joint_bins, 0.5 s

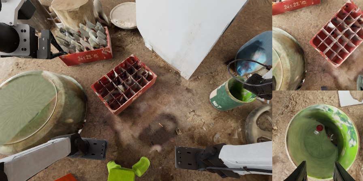R joints -37 102 56 -14 0 0, 325 -499 264, 39 -31 -87, -61 -79 1, 34. L joints 13 76 98 -85 5 12, 267 297 534, 45 0 -89, 0 -100 0, 98. Camera 55 -2 789, 38 7 -92, 8 -100 -4

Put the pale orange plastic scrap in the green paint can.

144 112 101 126 135 142 107 128 128 128 128 128 128 255
